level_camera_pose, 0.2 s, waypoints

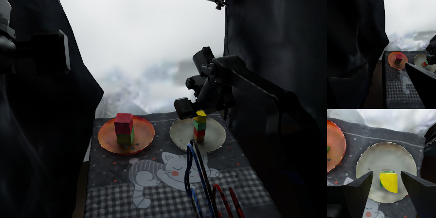R 117 510 637, -14 91 40, 94 -1 35, 53. L -243 199 384, -12 59 80, 99 0 15, 72. Camera 624, 0 61 79, 100 0 0
R529628409486591540594499535053 L439550346488559580599500515072

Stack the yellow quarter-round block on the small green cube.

R532617402485591540594500535052 L439550346487559580599500515072
